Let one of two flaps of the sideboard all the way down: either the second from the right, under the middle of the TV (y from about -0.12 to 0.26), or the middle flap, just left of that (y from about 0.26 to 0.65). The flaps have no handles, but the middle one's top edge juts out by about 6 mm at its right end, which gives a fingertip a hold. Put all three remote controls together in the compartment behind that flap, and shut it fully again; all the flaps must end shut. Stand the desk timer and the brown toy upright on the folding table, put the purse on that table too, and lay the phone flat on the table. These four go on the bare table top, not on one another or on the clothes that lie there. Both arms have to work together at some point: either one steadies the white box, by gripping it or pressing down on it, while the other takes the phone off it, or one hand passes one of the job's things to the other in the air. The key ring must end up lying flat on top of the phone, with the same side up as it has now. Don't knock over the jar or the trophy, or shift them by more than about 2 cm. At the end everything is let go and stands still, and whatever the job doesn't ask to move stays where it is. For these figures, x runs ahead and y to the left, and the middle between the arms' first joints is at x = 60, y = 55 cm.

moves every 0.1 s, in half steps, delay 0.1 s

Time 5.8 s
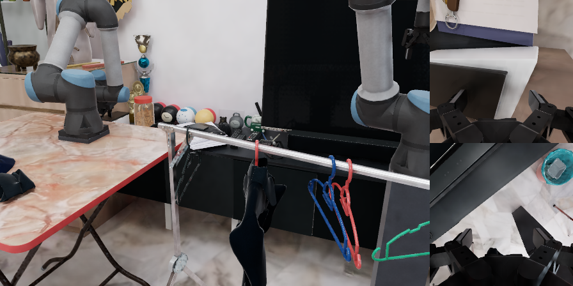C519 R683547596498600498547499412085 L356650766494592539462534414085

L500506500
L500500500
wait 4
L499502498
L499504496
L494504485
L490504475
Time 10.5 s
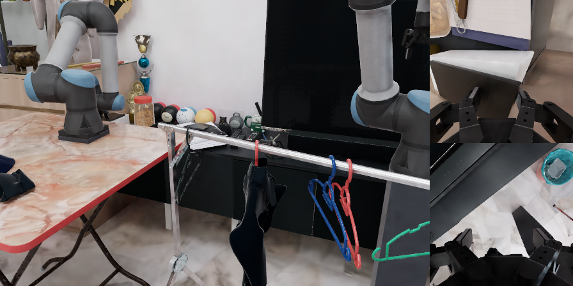C519 R683547596498600498547499412085 L356647760502583555464552422047

L493472483508500497460
L493462488511500495460
L496454491512500493462
L499444498516500491465
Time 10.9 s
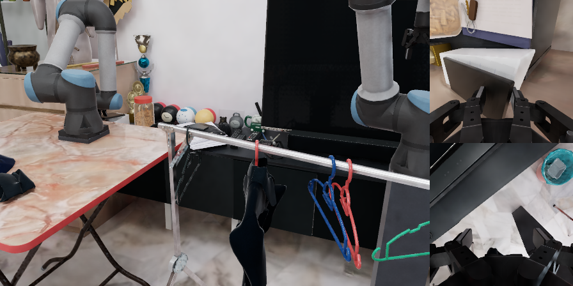C519 R683547596498600498547499412085 L356641758505580560466558426032

L501438504517500493470
L505434514519500491473
L507434520519500491477
L512434526516500491480
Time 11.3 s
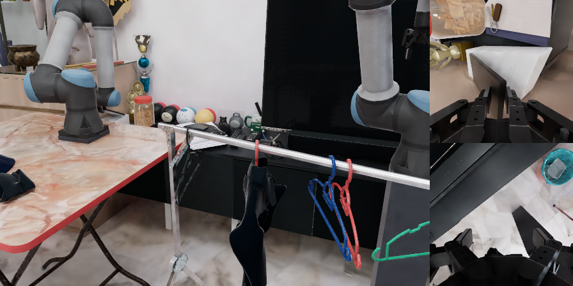C519 R683547596498600498547499412085 L357629760509572569469568433018

L512432531512498493483
L508432504509498496485
L503436473506500498488
L498462467502500499490
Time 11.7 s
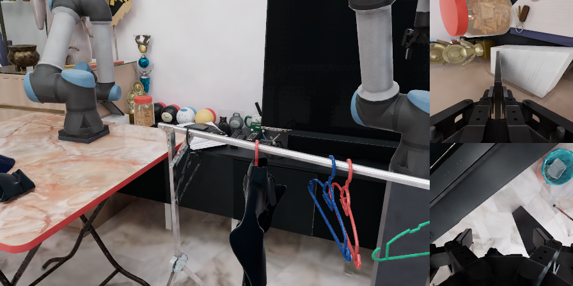C519 R683547596498600498547499412085 L359617763511566574472574439010

L499482486500500500490
L500500500500500500490
hold
hold
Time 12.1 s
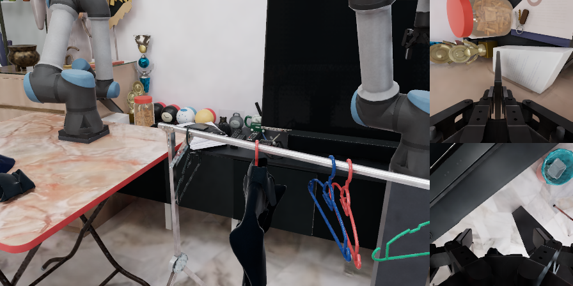C519 R683547596498600498547499412085 L359614760512565575472574439010

hold
hold
L494474462
L491450423
L488432392
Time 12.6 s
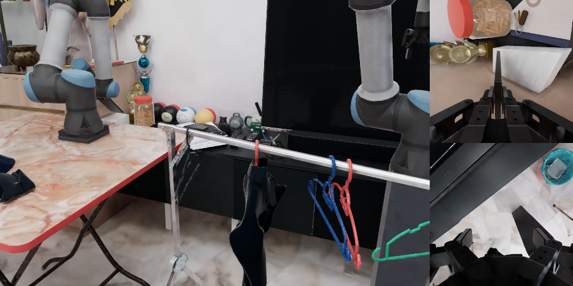C519 R683547596498600498547499412085 L358611756512565575472574439010

L487432393
L481436393500506500490
L474440393500512500490
L465446392500518500490
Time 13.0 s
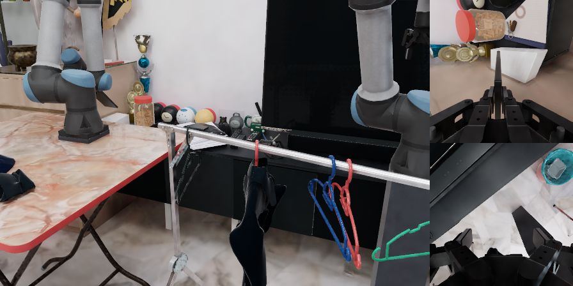C519 R683547596498600498547499412085 L355600737513566574471574440010

L460450391500520500490
L453456391500524500490
L448458392500526500490
L444462392500528500490
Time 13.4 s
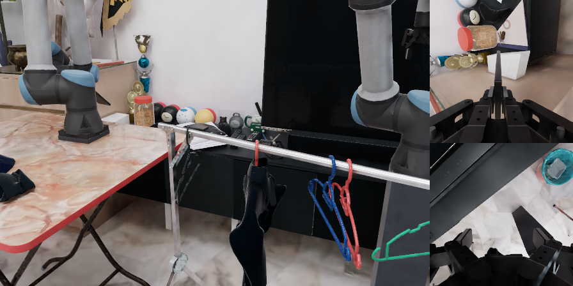C519 R683547596498600498547499412085 L348591717523566572463574444010

L442464394502530499490
L436470396502530499490
L430474397503530500490
L424484402501530502490
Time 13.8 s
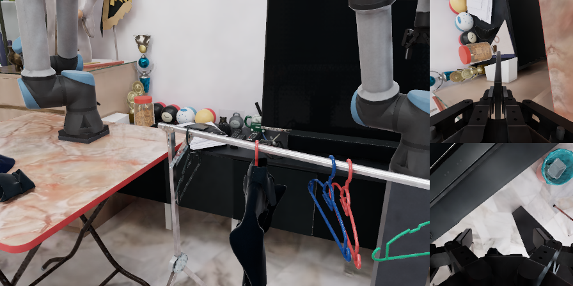C519 R683547596498600498547499412085 L337585697537566566454574452010

L419492406501530502490
L414498409503530500490
L411502409503528500490
L411506412502528499490
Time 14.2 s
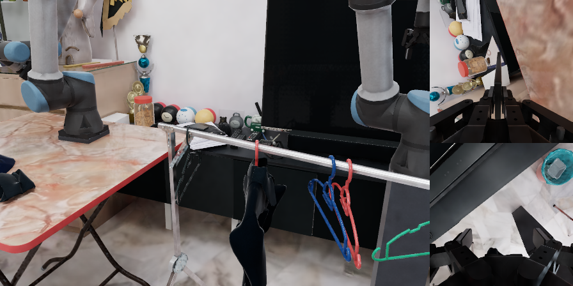C519 R683547596498600498547499412085 L323584680548566558445574462010

L411508412500528500490
L433526435500522500490
L454544454500514500490
L481556481
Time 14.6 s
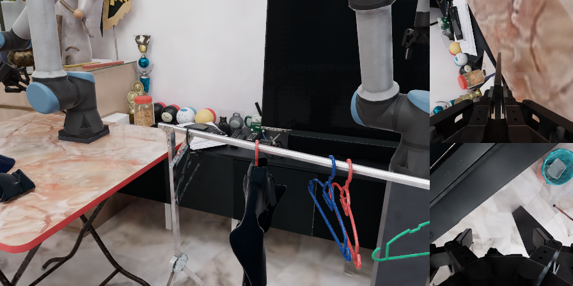C519 R683547596498600498547499412085 L309587666557565550440574471010

L489550491
L492542496
L488536494
L483532490
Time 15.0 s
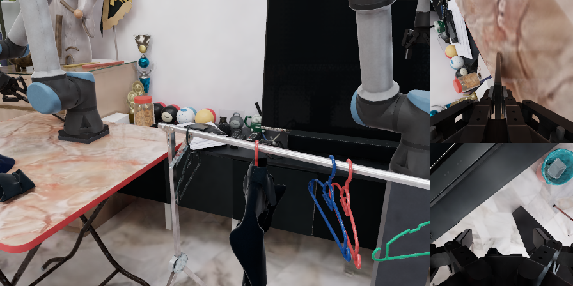C519 R683547596498600498547499412085 L306595664558565549439575472010

L480532490
L487522492
L492512496
L499504498
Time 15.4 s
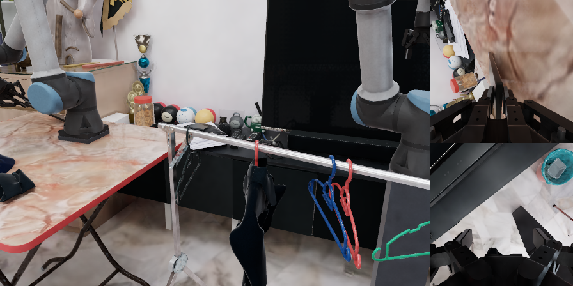C519 R683547596498600498547499412085 L304600663558565549440575472012

L499504498
hold
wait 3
L495520496500502500528
L491538494500502500528
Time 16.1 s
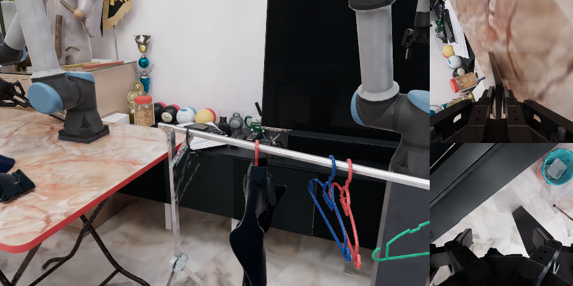C519 R683547596498600498547499412085 L303600663558565549440575472012

L484554492498500501527
L483556490498500501518
L480552490500500500506
L479544488
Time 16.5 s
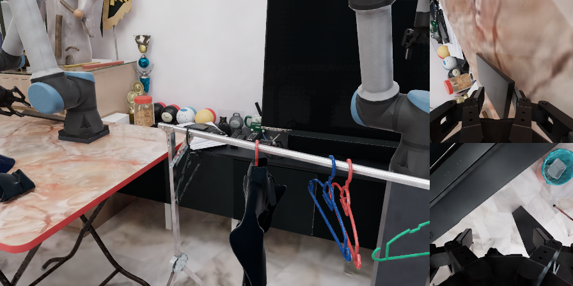C519 R683547596498600498547499412085 L301608662558565549439574472040

L477536489
L476530488
L472520486
L465510483
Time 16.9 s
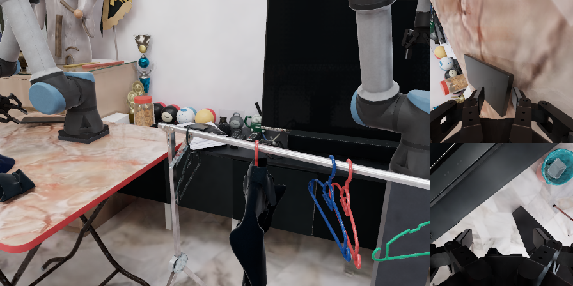C519 R683547596498600498547499412085 L297615660558565549439575473040

L461502481
L459498481
L463472483
L468446484
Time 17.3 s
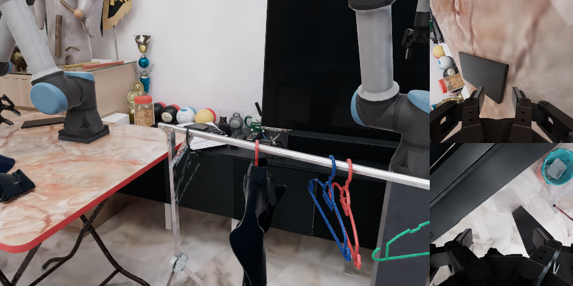C519 R683547596498600498547499412085 L290614657558565549439575473040

L472424486
L472420486
L481448491
L492476496
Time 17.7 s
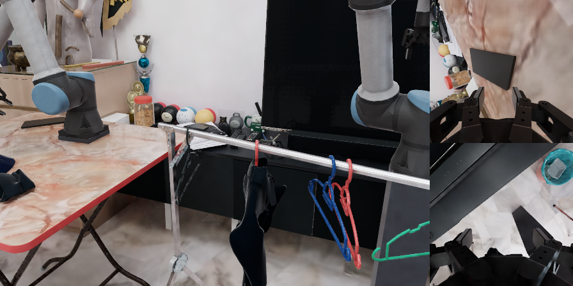C519 R683547596498600498547499412085 L285602654558565549439575473040

hold
hold
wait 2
L535482524498492504489
L569464551495482506489
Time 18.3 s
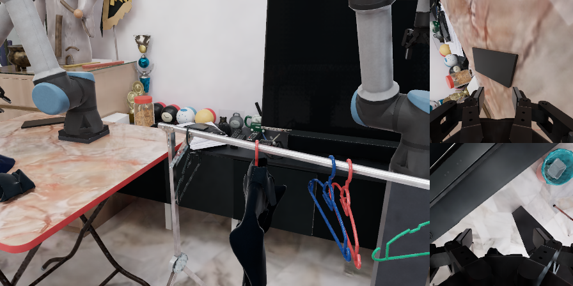C519 R683547596498600498547499412085 L285600654558565549439574472039

L596448571494476509490
L595448572494476509500
L597450572494478509500
L599452574493478510500
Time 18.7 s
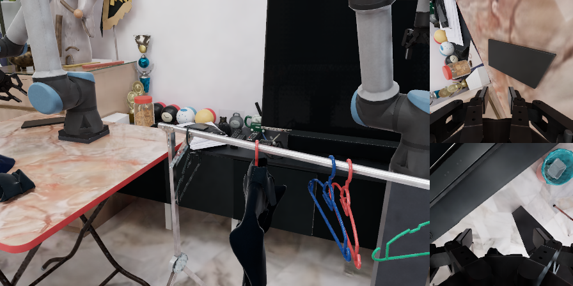C519 R683547596498600498547499412085 L301592666547570554440570461029

L600460576494480512500
L601466577496482515500
L602482579496484518500
L602490579494486519500
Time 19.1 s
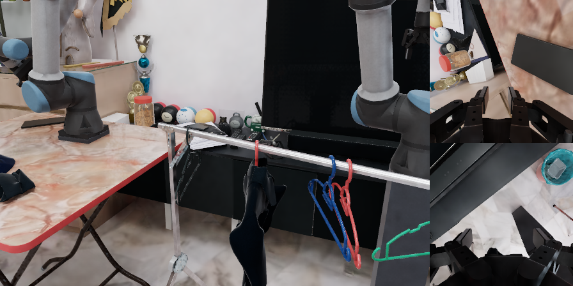C519 R683547596498600498547499412085 L319585680534576556440563451029

L601504580494490522500
L599508581495494524500
L600516583496496525500
L600518583496494525500
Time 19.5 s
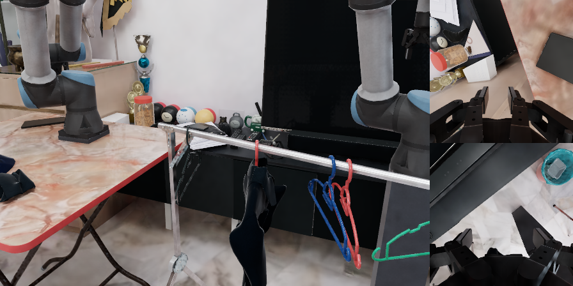C519 R683547596498600498547499412085 L337585694519581555435552445029

L601520580494494526500
L599518581494494526500
L596524581493496525500
L595530582495496524500
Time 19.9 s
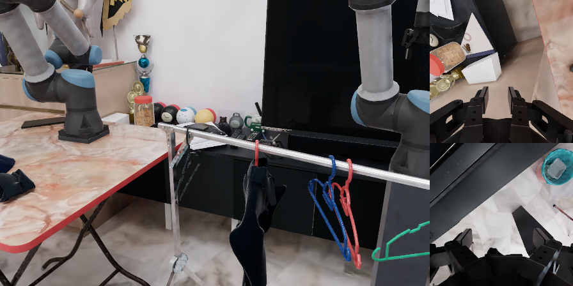C519 R683547596498600498547499412085 L354588709503585553429539441029

L590540586494496522500
L586546588495496521500
L579558588496496518500
L572564586497498517500
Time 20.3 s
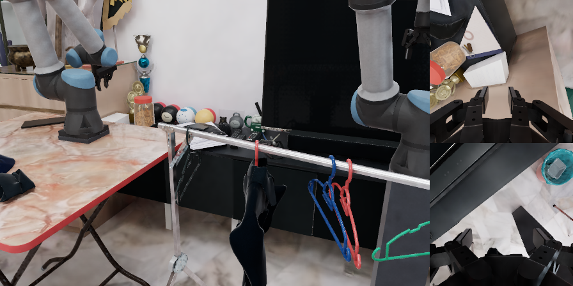C519 R683547596498600498547499412085 L370595725489586550426527438029

L564574584496498515500
L557582585498498514500
L550590582498498511500
L545594581499498508500
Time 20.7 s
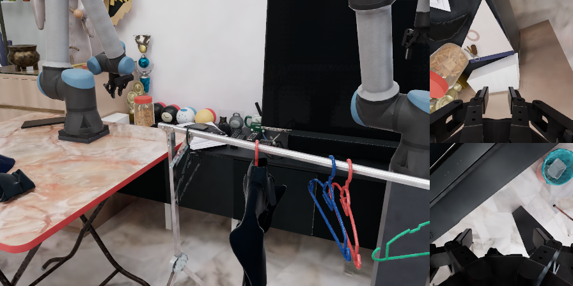C519 R683547596498600498547499412085 L381609740480586548425518436029

L541596579498498507500
L538598579498498507500
L535600578498500507500
L535600578499500508500
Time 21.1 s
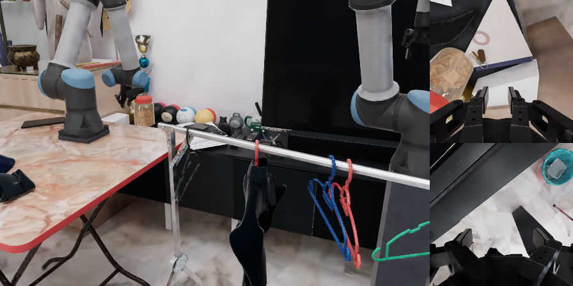C519 R683547596498600498547499412085 L389626755476585547425514435029

L535600578500498507500
L535598578500498507500
L521564549
L508528521
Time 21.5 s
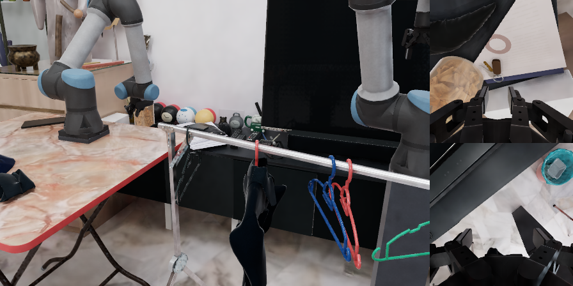C519 R683547596498600498547499412085 L395644769472584546425511435029

hold
hold
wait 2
L493524508
L489544515500498500500
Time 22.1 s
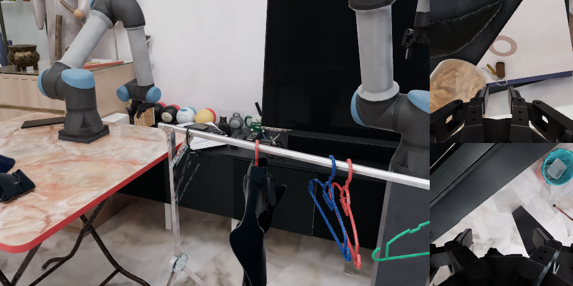C519 R683547596498600498547499412085 L396646770472584546425510435029

L487556517
L492548513
L495540506
L500534503
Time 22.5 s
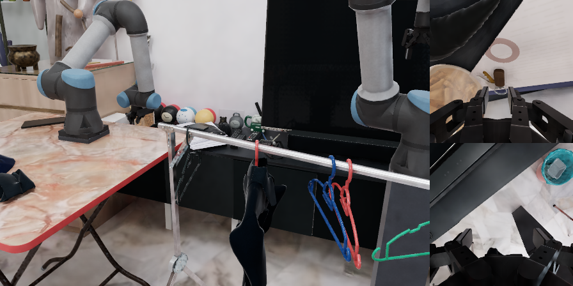C519 R683547596498600498547499412085 L394654773471584546425510434029

L500520500
L502510499
hold
hold
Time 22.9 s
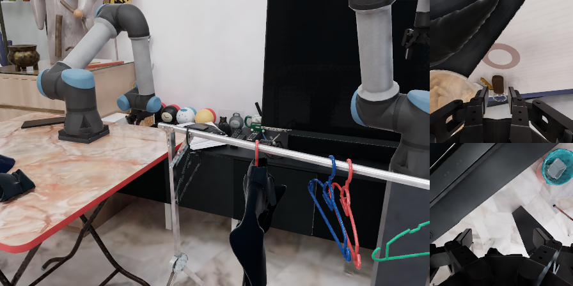C519 R683547596498600498547499412085 L394657773471584546425510434029

hold
L502504499
L502504499
L502504499
L500504500
L500504500
L500504500
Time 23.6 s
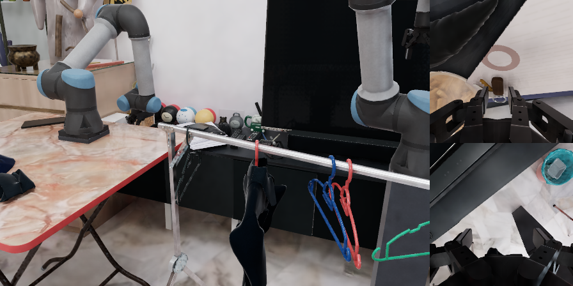C519 R683547596498600498547499412085 L394658773471584546425510434029

L502504499
L500504500
L501504502
hold
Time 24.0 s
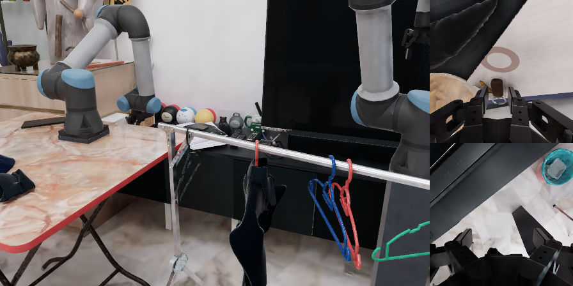C519 R683547596498600498547499412085 L394659773471584546425510434029

L501504502
L500500500
hold
L499498498
hold
L500498500500500500471
L500498500500500500471
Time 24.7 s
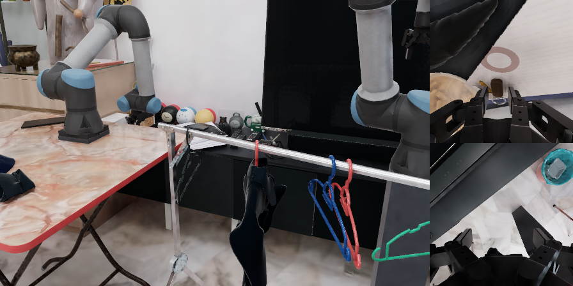C519 R683547596498600498547499412085 L394659773471584546425510434027

L500498500500500500474
L500498500500500500484
L500498500500500500484
L500498500500500500484
L500478497
L501460494
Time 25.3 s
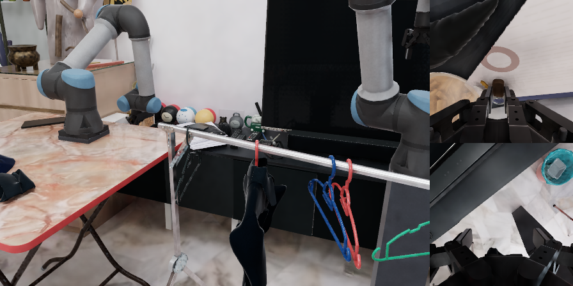C519 R683547596498600498547499412085 L394658773471584546425510434016

L493432478500504500490
L487420462500508500490
L478404442500512500490
L476400433500514500490
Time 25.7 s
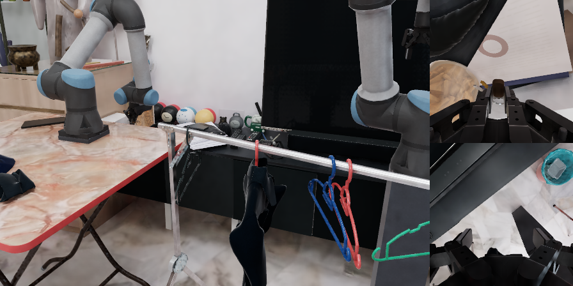C519 R683547596498600498547499412085 L392646768473584546423510436016

L473396428500516500490
L474398427502516499490
L471398427502516499490
L472400424502516499490
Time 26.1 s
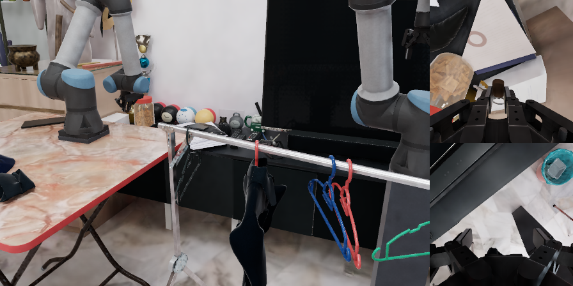C519 R683547596498600498547499412085 L387628755477584549418510444016

L465404424500524500490
L459410421500528500490
L449424416500540500490
L441432412500544500490
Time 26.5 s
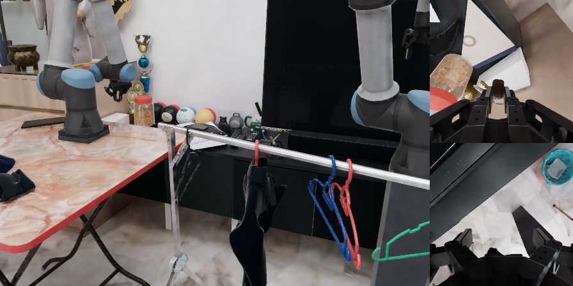C519 R683547596498600498547499412085 L380611741485584552410511457016

L430448410500556500490
L424456409500560500490
L416472408500568500490
L412480410500570500490
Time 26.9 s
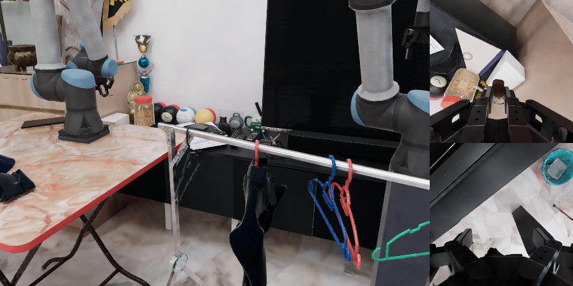C519 R683547596498600498547499412085 L367601724504584553401511491016

L410488410502574499490
L410488410502574499490
L408490411503572500490
L408492414503570500490
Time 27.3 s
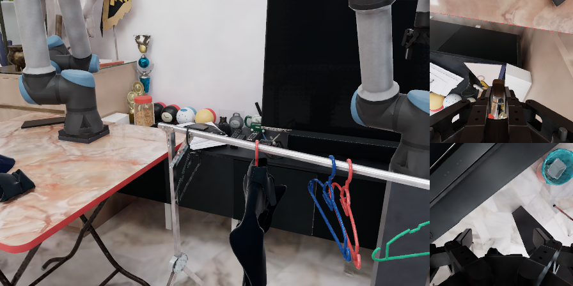C519 R683547596498600498547499412085 L351599708528584546408511536016

L406502415503564500490
L404508416502560499490
L401522419500552500490
L400530424500548500490
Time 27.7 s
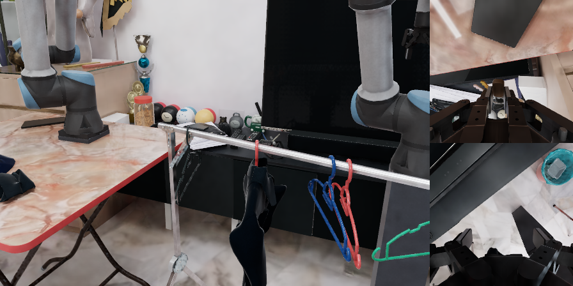C519 R683547596498600498547499412085 L334600692545584531430511570016

L400540427501542502490
L400544427501538502490
L413550435500532500490
L424552444500528500490
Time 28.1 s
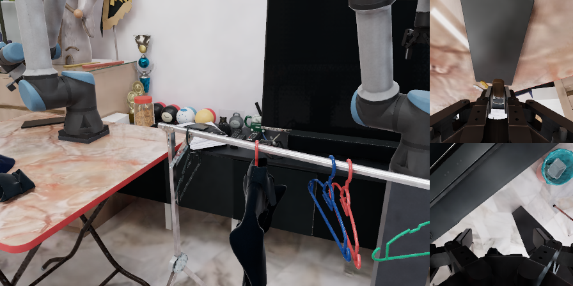C519 R683547596498600498547499412085 L316607678551584519450510586016

L456550470500516500490
L479548485500506500490
L497536500
L499526498
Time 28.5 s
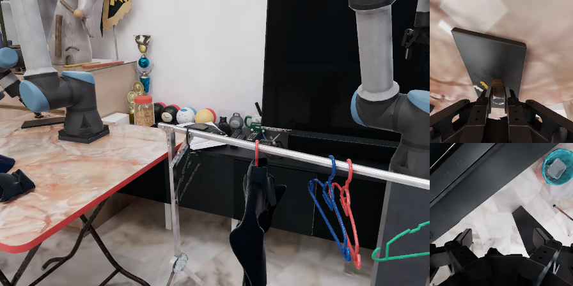C519 R683547596498600498547499412085 L309615673553584514459510591016

L500512500
L502506499
hold
hold
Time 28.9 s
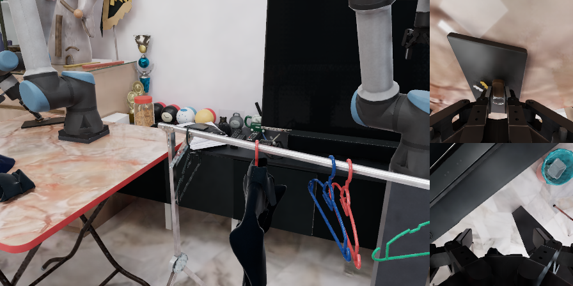C519 R683547596498600498547499412085 L309617673553584514459511590016

L500502500500500500514
L500502500500500500509
L500486500500500500509
L500470500
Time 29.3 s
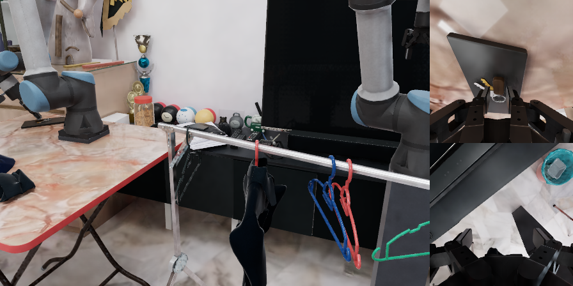C519 R683547596498600498547499412085 L309617673553584514459511590025

L507440502
L512424506
L515410511
L514410512
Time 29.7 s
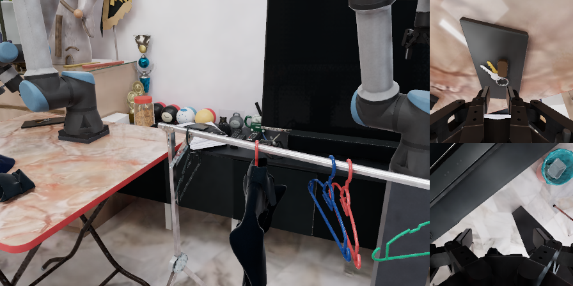C519 R683547596498600498547499412085 L311607673553584514459511590025

L509440509
L502474503
hold
hold
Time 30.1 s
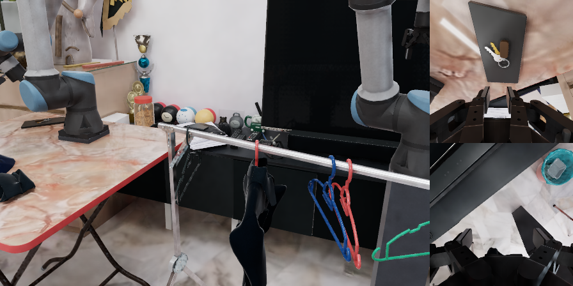C519 R683547596498600498547499412085 L312598674553584514459511590025

L542492524502508506540
L583488546505516511540
L616484561506522515540
L615484560507522512540
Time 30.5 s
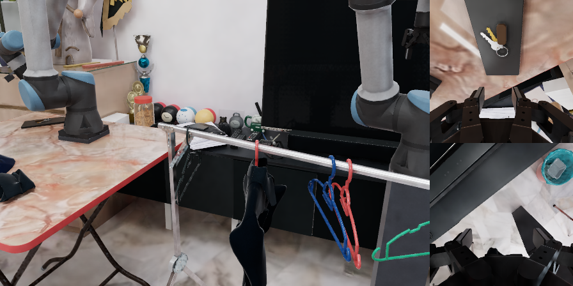C519 R683547596498600498547499412085 L321596679550586512464508593046

L615484560507522512533
L615484560507522512521
L615484560506522515509
L615484560506522515500
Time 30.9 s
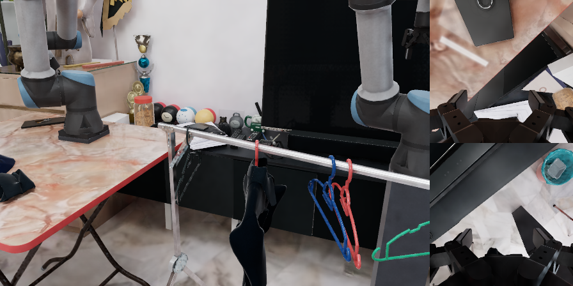C519 R683547596498600498547499412085 L343594690544589509477501597084

L615486560508522514500
L615488560507522512500
L617490558507522512500
L616492557505520514500
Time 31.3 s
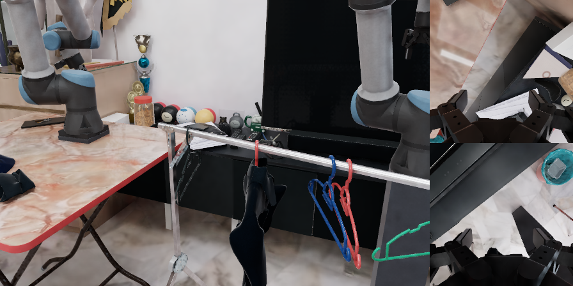C519 R683547596498600498547499412085 L364591701538592507491496599084

L617494558507520512500
L617496558507518512500
L618500557505518511500
L620502556505516511500
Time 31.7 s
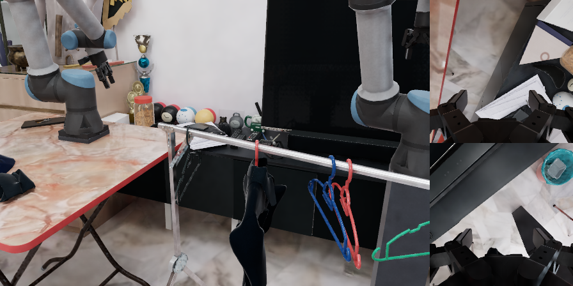C519 R683547596498600498547499412085 L385590711531595507504492600084

L620506556505516511500
L620508556507516510500
L620512556504514509500
L622514555504514509500
